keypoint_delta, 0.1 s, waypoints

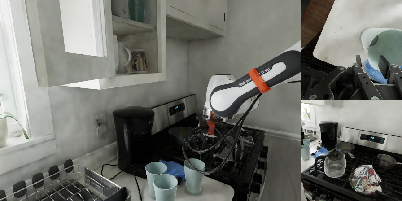R 223 376 661, -13 99 3, -97 -13 21, 35. Camera 538, 0 19 98, 100 2 0

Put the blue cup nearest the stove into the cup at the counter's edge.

R495524499505500498496498499
